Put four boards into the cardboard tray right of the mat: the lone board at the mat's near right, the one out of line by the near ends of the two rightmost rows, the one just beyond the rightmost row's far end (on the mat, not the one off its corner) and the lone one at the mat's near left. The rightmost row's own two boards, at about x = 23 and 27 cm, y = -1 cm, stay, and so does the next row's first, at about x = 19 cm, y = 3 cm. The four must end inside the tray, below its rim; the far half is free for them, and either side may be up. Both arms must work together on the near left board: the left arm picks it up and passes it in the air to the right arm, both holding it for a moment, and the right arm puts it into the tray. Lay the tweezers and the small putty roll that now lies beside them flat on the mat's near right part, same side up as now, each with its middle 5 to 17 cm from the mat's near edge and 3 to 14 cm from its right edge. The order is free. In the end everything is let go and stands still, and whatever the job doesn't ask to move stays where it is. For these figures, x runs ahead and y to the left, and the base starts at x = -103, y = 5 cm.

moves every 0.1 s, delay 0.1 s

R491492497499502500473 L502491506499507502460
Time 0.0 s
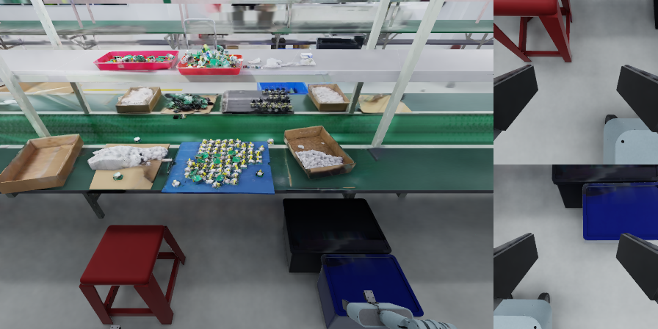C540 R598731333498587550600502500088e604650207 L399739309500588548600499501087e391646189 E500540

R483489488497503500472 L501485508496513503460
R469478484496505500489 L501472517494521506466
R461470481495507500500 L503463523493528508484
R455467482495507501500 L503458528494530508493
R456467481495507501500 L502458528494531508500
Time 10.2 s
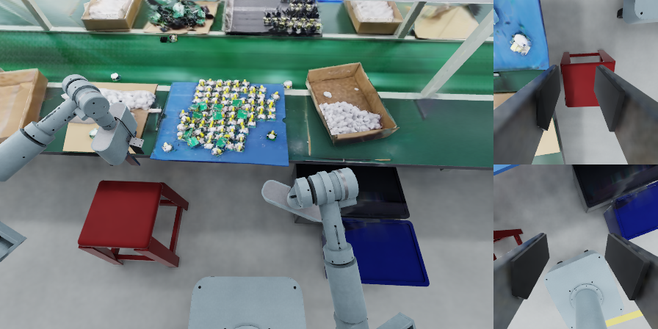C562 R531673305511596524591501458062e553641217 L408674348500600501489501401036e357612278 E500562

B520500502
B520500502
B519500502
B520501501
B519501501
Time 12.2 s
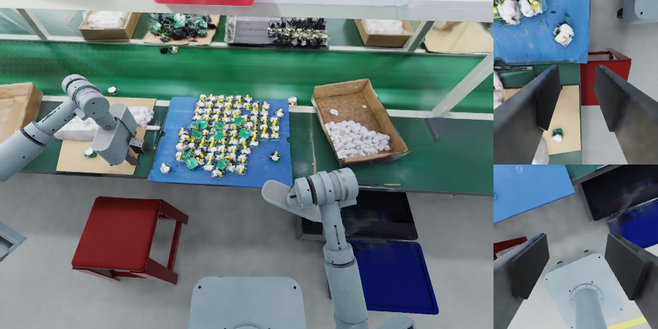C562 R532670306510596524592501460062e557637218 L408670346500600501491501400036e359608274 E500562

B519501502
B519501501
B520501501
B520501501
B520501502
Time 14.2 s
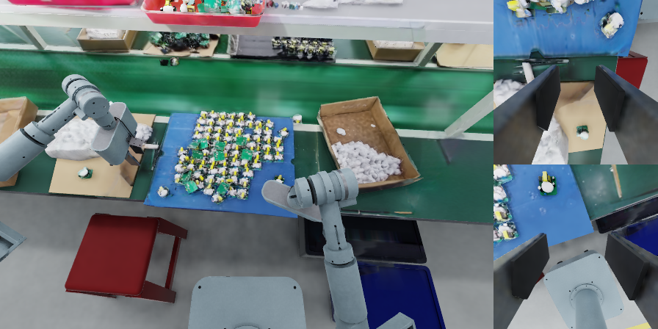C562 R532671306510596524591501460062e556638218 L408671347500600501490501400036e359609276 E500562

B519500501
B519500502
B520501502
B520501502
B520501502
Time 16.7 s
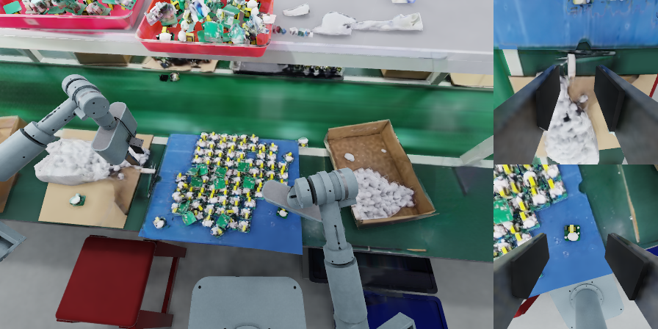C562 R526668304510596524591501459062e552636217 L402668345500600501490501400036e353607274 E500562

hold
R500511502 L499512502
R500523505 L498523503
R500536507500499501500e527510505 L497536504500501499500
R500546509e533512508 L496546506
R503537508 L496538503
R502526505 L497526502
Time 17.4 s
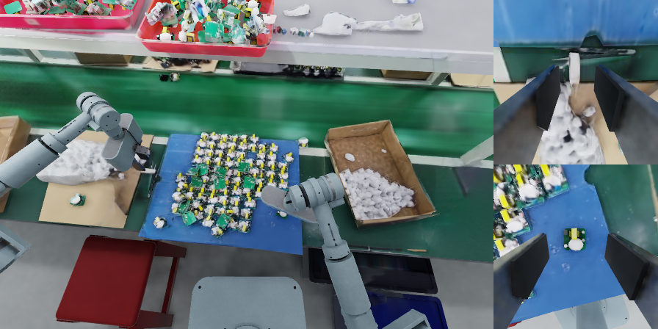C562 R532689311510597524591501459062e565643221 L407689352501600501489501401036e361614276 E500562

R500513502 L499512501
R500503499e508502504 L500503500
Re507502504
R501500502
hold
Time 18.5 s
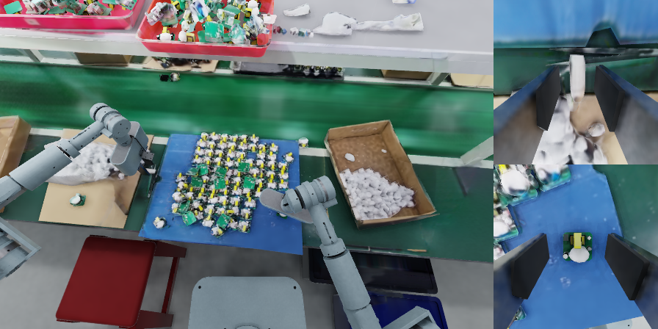C562 R531698313509597525592502461062e569644222 L407700353501600500488500401036e364616276 E500562

R502511502 L500513499
R500506500500500499467 L500507500500501500476
R500501500500500499467 L500501500500501500476
R500500500500500500484 L500500500500500500492
R500500500500500500493 L500500500500500500494
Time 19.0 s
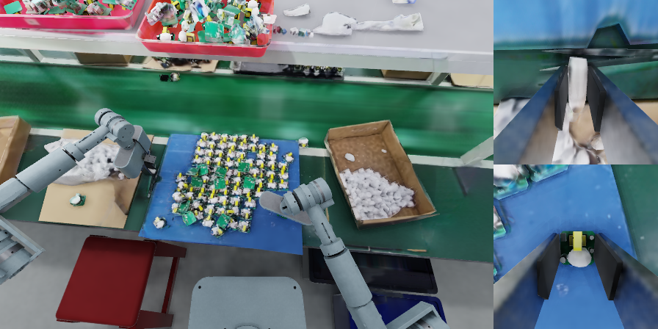C562 R532701313509597524592501461036e572645223 L407704353501600500487500401019e365617276 E500562

R500500500500500500493 L500500500500500500494
R500500500500500500493 L501500500500500500494
L500500500500500500504
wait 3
R500491500 L500487500
R501482500 L501475500
R502469503 L508460499
R503459504 L512448497
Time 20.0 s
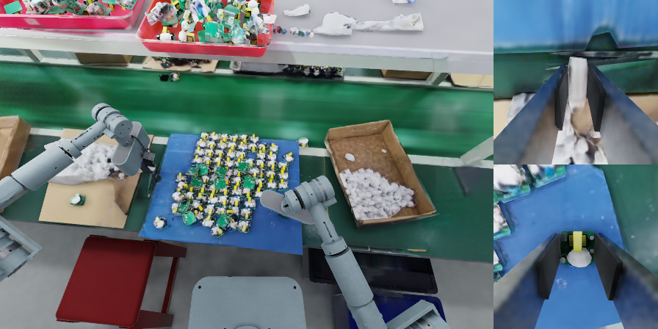C562 R533696312510597524592500460036e572645225 L408696353500600500486500401019e365617277 E500562

R511460515502498501490e510499525 L532463492501494499500
R519464523502496500490e518499531 L550481485501488499500
R530477531502494499490 L558494480500489499500
R533489535502492500490 L560500481500490498500
R536496536502493499490 L560501480499490498500
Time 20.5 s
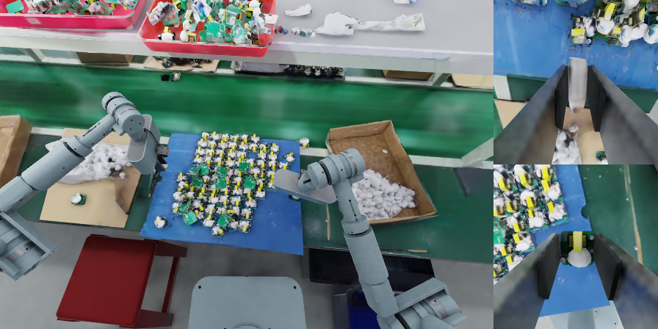C562 R541679322507596527595502468036e578644237 L429683346502600501503501400019e374619278 E500562

R536500536502493499490 L560500480499490499500
R536501535502493499490 L560500480500490498500
R537501535501493499490 L560501480500490498500
R536501535501493499490 L559501479500490499500
R537500536502493499490 L560500479500490498500
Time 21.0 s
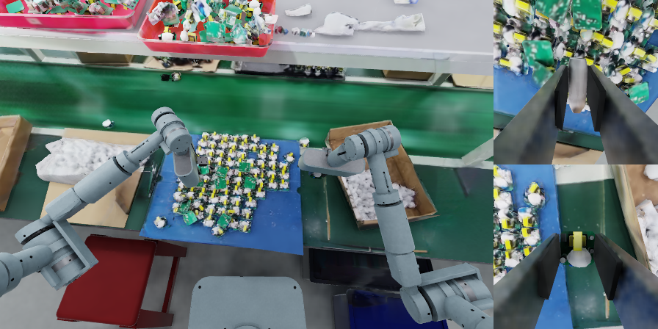C562 R562679344504595531599501484036e593642248 L464683334504600501526500404019e398627276 E500562

R536501535502493499490 L559500479499490498500
R536501535501494499490 L560500479499490499500
R536501535501493500490 L560500480500489499500
R536500535502493500490 L559500479500490498500
R537500534501493499490e513489518 L559501479499490498500
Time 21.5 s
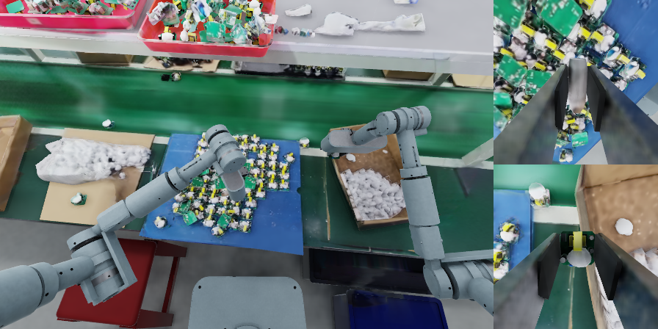C562 R579680361501594534600500497036e604637257 L492683324506600501545499410019e420629272 E500562

R536500535501493499490e510488519 L559500479499489499500
R532500533502494500490 L554509481500490499500
R530501530501494500490 L550518482500491498500e530492494
R522500521500496499490 L528522488499495499500e514495499
R515499514501498499490 L508524496
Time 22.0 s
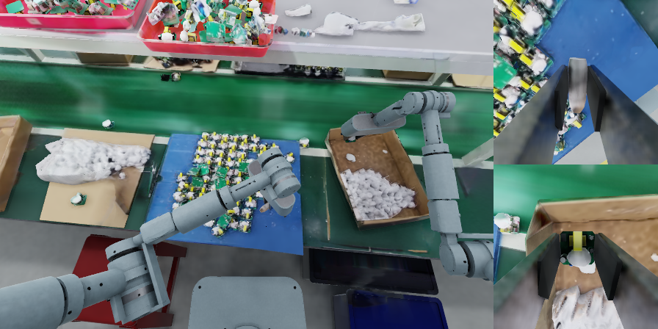C562 R598681379498593536599498510036e611631266 L522690313509600502560496420019e440626267 E500562

R507500508 L502514499
R502500501e495500501 L500503499
Re494501500
hold
hold
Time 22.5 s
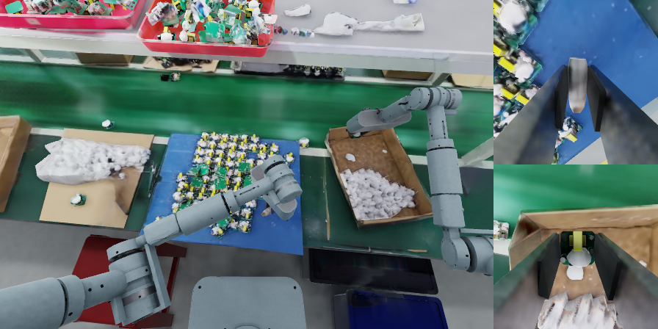C562 R600680381498593537599498511036e611630268 L521694313508600501561496421019e441626267 E500562

hold
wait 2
R495509497497500501490 L500503502
R490518494495500501490 L499507504
R493530496494500500490 L499508503501501501500
R497540498494500501490 L500508502
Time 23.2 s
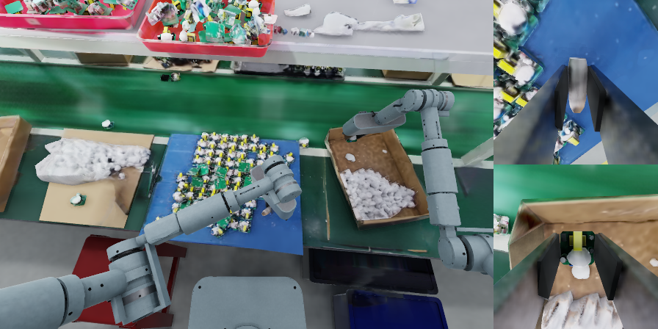C562 R597688379497595531599500511036e609630269 L521696315508600502560497420019e441626267 E500562

R498533499496500501490 L500508501
R499523499497500500490e488499504 L500508500
R500518499e488500502 L500507500
R498515500 L499506500
R499507500500500500517 L500504499499500500514
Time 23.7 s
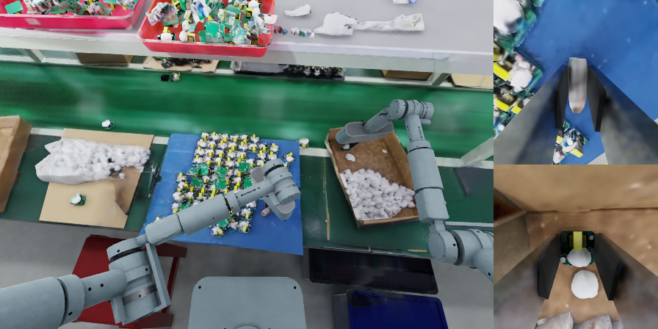C562 R597701380496596527599501511036e605629271 L521700315508600502560497420019e441626267 E500562

R500502499500500500517 L500501500500500500511
R500500500500500500506
hold
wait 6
R500492500 L500488500
R500483500501500500500 L500474500
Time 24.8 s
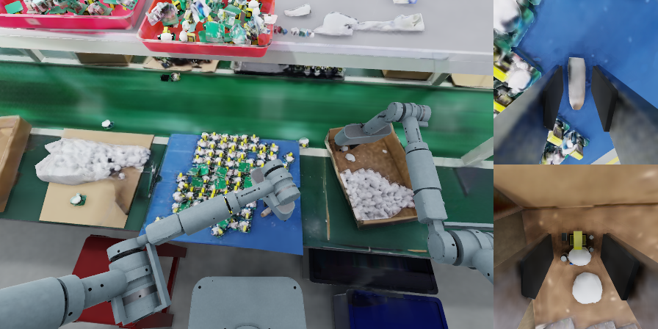C562 R597701379496596526599501511052e605629271 L521699315507600502560497420030e440626267 E500562

R500471501503500500500 L487464505500497500500
R501462501504500500500 L473459510499493500500
R494460495504500500500 L458476515500489500500
R486460489503501499500e489506492 L446494519500487500500
R475475481498503499500e479505495 L441501519499487501500e457509506
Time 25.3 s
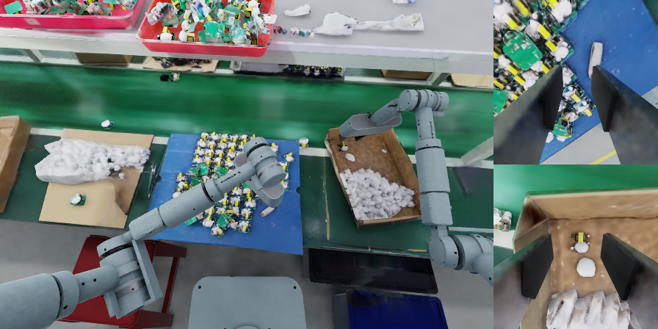C562 R595683378497595531599499511052e604630269 L508684320507600502569497428030e433628269 E500562

R465490474494504501500 L442502519499486501500e457506507
R462496473494504501500 L441502520500487501500
R462500473494504500500 L441502519500487501500
R462502471494503500500 L441502519499486501500
R462502471494503501500 L441501519499486501500
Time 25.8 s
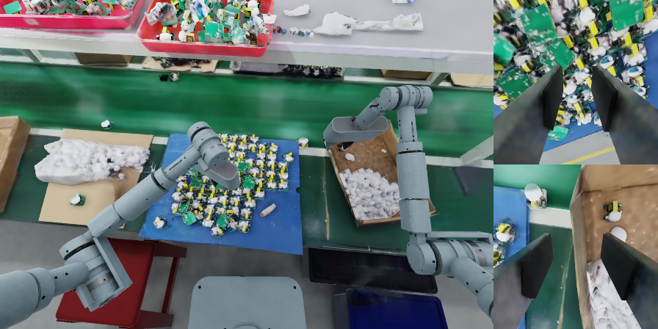C562 R575679362499598520600500503052e591633266 L472685332505600503587497451030e411632270 E500562

R462502471494504501500e469503491 L441501519499487501500
R462502472494504500500e467502490 L441502519499487501500e469499501
R460502471494504500500 L441502519499486502500
R462501471494503501500 L441501518499486502500
R463506472493504501500 L442501519500487501500
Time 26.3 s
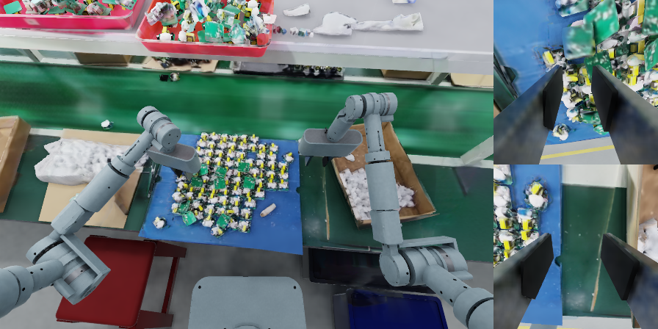C562 R557680347499600510600501496052e578634262 L444685341502600502596498472030e397632269 E500562

R463511473492505500500 L441502519500487501500
R472521479495502500500 L443506517499486501500
R481528486 L447511517499485501500
R491524491 L466517510500492501500
R497518496 L485521504
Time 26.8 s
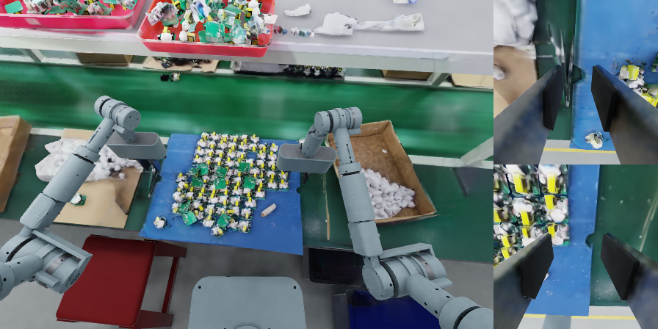C562 R542691336499600501600501491052e570634256 L412690351499600501600501498030e385630269 E500562

R500510499e507502500 L495513501
R500502500e506501502 L498503499
R502500500
hold
hold
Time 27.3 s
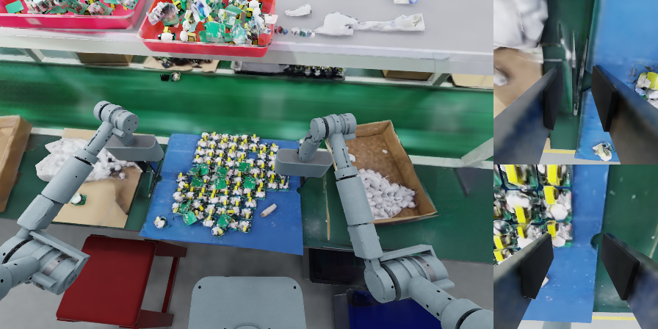C562 R541693336499600501600501492052e571635255 L412694351500600501600500498030e384629270 E500562

R500505500 L498505511500500500492
R500509500 L495510521499500500492
R500509499 L494512524
R500508500 L494514525
R500505500 L496515515
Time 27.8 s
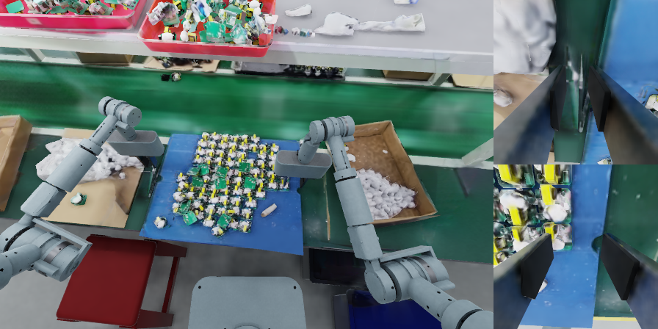C562 R541696336499600501600501492052e571636255 L409699359499600500600501497023e385626274 E500562

L498514505
Re506501502 L500509501
Re506501502 L500502500
hold
hold
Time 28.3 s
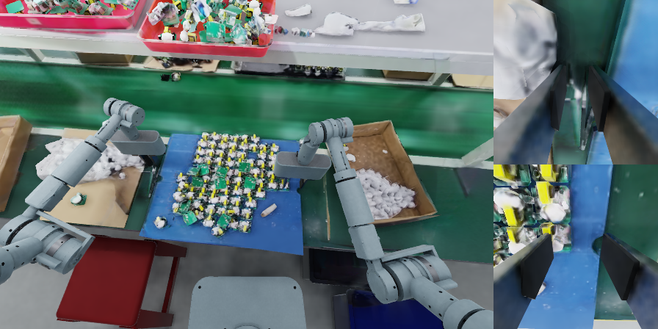C562 R541697336499600501600501491052e572636255 L409703362499600500600501498023e387624277 E500562

hold
hold
R499504500 L500500501
R498508499 L501500502
R502505499 L501500503
R505501499 L501500503
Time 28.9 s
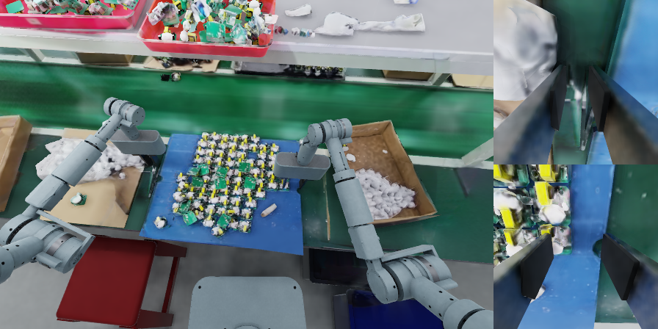C562 R541698336499600501600501491052e572636255 L409703362499600500600501498023e387624278 E500562

R510501498 L500503502
R515501497 L500504501
R517501497 L500504500
R516501497 L500505500
R512501498 L500503500
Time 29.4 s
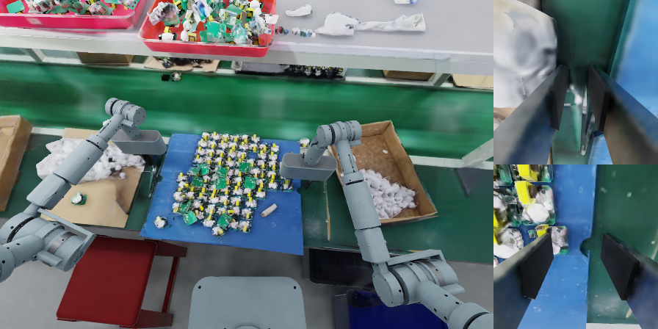C562 R546698335498600502600502491053e576637254 L409705363499600500600501498023e387623278 E500562

R509501498
R505493499
R502486499
R488487503505501500500
R475491506510501499500
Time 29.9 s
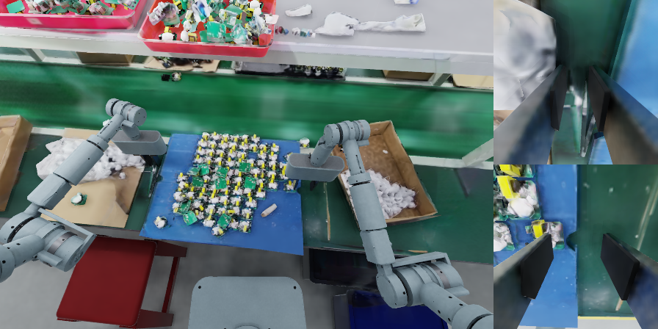C562 R550696335500600503600501491053e577638253 L409705363499600500600501498023e387623278 E500562

R474496502506499499500
R479500501e495497505
R489501501e500498506
hold
hold
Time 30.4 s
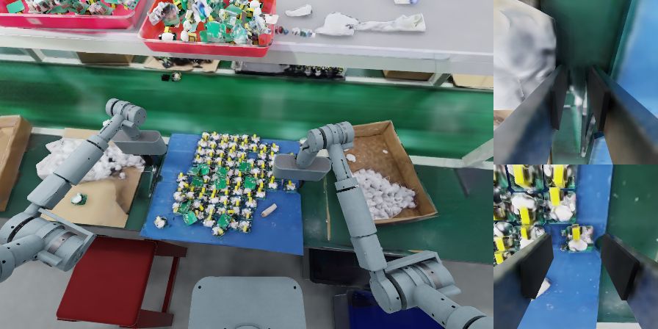C562 R539694336500600510600501492053e574638251 L409705363499600500600501498023e387623278 E500562

hold
R500504500500496501500 L500500500501500500477
R500509500500491500500 L501500500501500500477
R501512500500493500500 L500500499500500500494
R501512500500496500500
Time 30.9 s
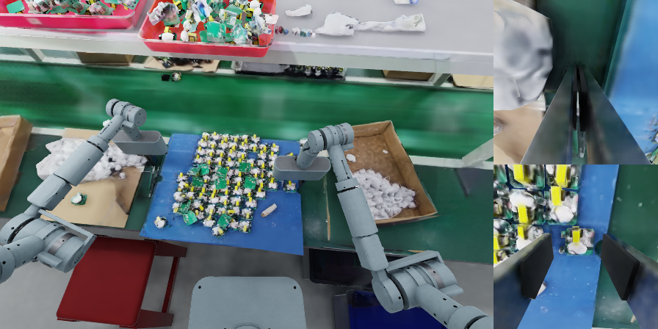C562 R539696336499599510600501500053e575638251 L410705363500600500600500497001e387624278 E500562

R501513499
R500513499
R500507499499500500476
R500502499499500500476
R500501500500500500492
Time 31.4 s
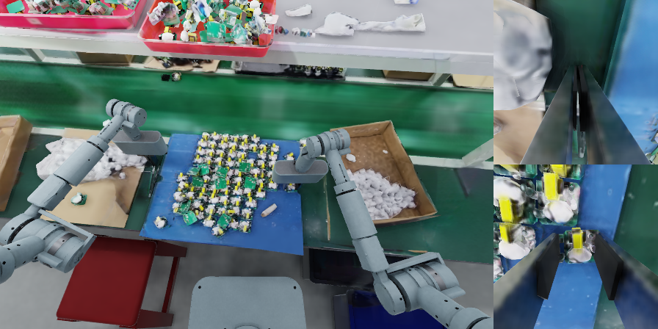C562 R540701336499600510600501501036e576639251 L410705363500600501600500497001e387624278 E500562

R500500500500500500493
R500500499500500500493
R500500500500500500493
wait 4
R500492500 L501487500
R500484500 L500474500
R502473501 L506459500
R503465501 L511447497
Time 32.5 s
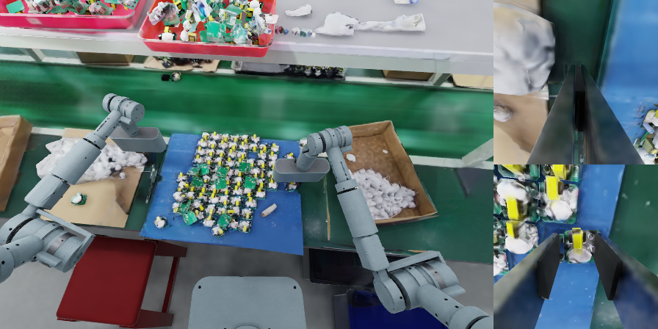C562 R540697335499600509600501501036e576639252 L410697363499600500600501497000e387624278 E500562

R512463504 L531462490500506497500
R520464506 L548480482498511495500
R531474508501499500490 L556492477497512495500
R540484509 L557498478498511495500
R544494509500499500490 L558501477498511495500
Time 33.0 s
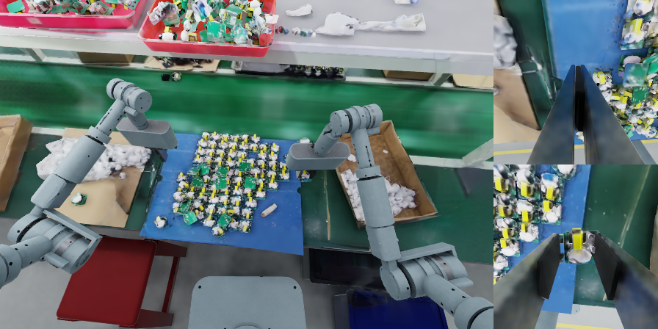C562 R553679338499600509600501503036e583637257 L434683353506600497598493482000e394625278 E500562

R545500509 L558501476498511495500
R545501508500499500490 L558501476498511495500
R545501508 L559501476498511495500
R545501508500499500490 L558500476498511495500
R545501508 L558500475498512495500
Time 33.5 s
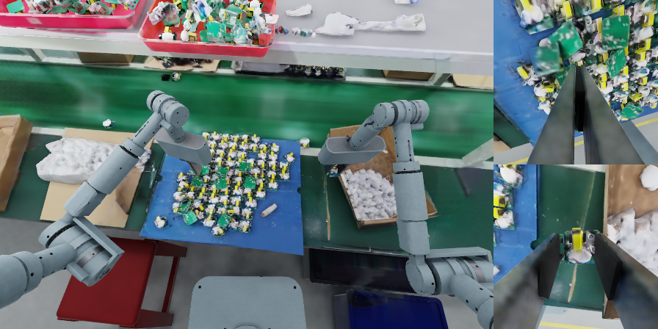C562 R574679342498600509600501505036e595637258 L462683341513599491592485464000e407627276 E500562

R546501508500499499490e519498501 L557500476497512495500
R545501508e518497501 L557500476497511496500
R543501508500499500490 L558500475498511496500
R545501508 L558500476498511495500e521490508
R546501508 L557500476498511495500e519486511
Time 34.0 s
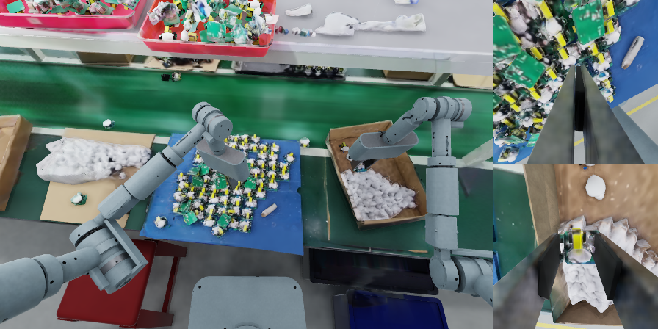C562 R598680346499600509600501508036e607635259 L493684328519597483580475446000e422625276 E500562

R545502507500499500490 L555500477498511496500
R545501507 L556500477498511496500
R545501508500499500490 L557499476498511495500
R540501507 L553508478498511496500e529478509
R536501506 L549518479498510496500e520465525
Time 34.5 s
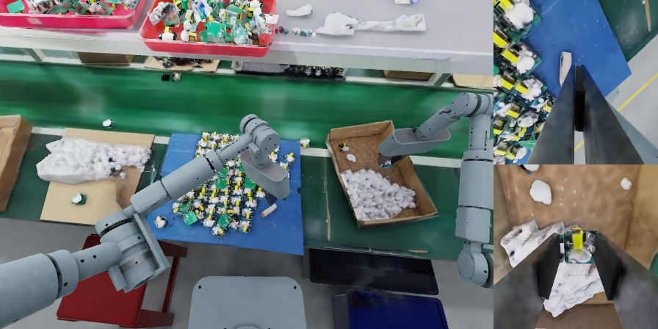C562 R622681351498600509599501511036e619632261 L524685314523594475565465432000e437618279 E500562

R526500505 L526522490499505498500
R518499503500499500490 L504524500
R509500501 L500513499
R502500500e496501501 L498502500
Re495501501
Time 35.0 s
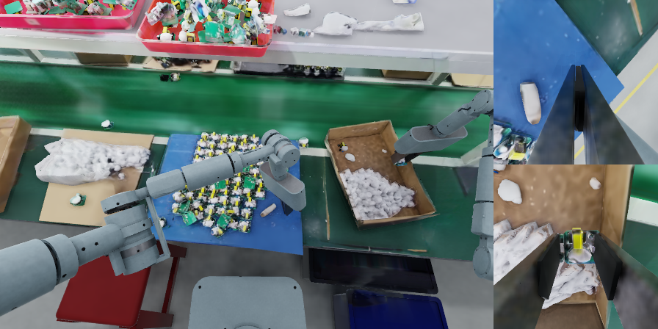C562 R633681353499600510599500511036e625629263 L535694310525593472559462428000e442608286 E500562

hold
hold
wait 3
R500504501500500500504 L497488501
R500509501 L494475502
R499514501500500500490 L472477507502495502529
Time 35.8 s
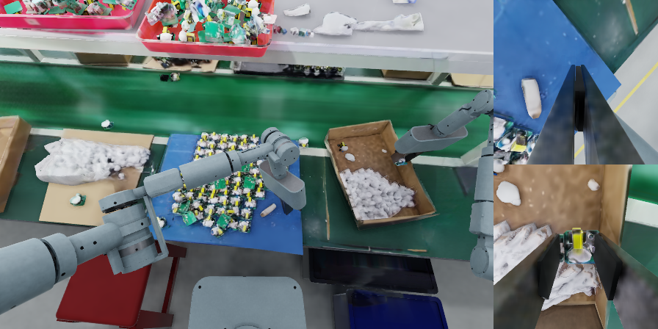C562 R633682353499599510599500511036e624629263 L534689310524593471559462428000e437611286 E500562

R499518501 L450484512503489505529e459531490
R499522501500500500504 L440494513503488505516e459534482
R499525502499500500490 L441501511502488504500
R499522501499500500493 L438503512502489505500
R498519501500500500493 L437503514502488505500
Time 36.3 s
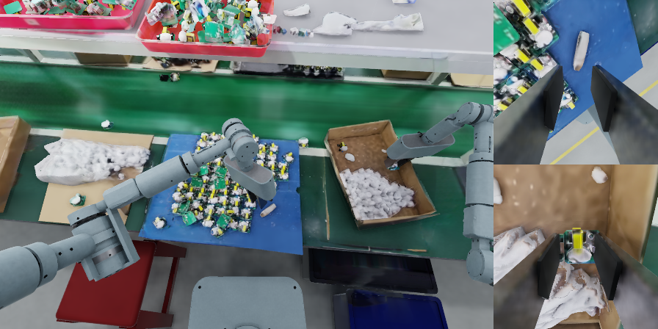C562 R633694354498600509599501511036e622631262 L503684317521596481576472441029e416622282 E500562

R499514501500500500493 L437503513502488505500e463518482
R499511499 L437503513503488505500e467518479
R499509500 L439503512502487505500
R499509500 L439502512502488505500
R499508500 L438502513503488505500
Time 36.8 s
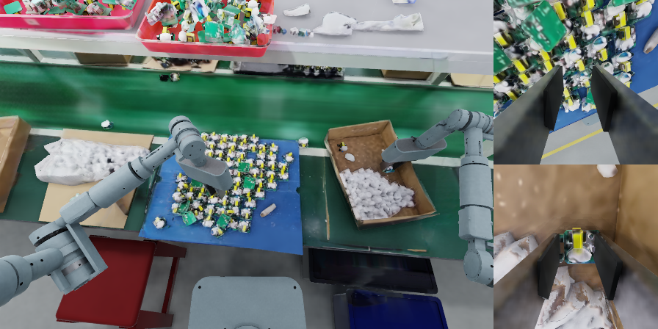C562 R632699355499599510599500511036e621631261 L473685323516598488589481458029e398628275 E500562

R500507500 L438502512503488505500
R500504500 L437502512502488505500
Re494501501 L437502513502488505500e471502486
Re494501501 L437502513502488506500e474501485
L438502512502488505500
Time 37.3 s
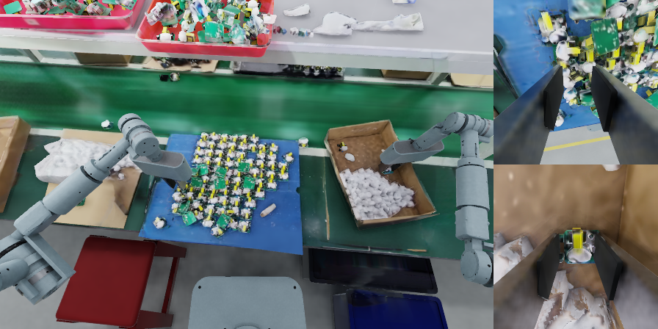C562 R633702355499600510599500511036e620631261 L439686331508600496597491479029e379629269 E500562

L441507512503488505500
L442512511503487506500
L463517506501493503500
L483522502
R500500500500500500517 L493513500
